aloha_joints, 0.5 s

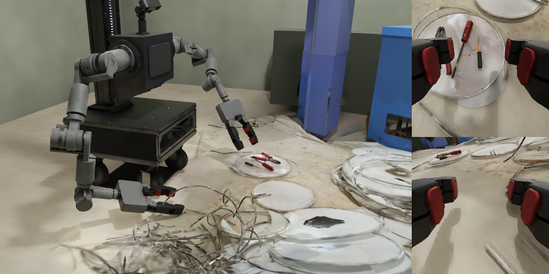R joints 103 -53 -38 45 -102 -80 2, 263 -229 43, 68 66 -32, 63 -75 -21, 106. L joints -93 -19 162 -123 22 36 -76, 467 360 146, 55 -28 -79, -49 -87 -3, 106. Camera 941 -1677 952, -32 88 -34, 94 34 0
[-1.625, -0.334, 2.834, -2.154, 0.384, 0.624, -1.329, 1.00, 1.797, -0.925, -0.667, 0.793, -1.785, -1.396, 0.031, 1.00]

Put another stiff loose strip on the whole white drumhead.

[-1.653, -0.342, 2.885, -2.156, 0.431, 0.646, -1.368, 1.00, 1.792, -0.927, -0.665, 0.794, -1.783, -1.398, 0.022, 1.00]
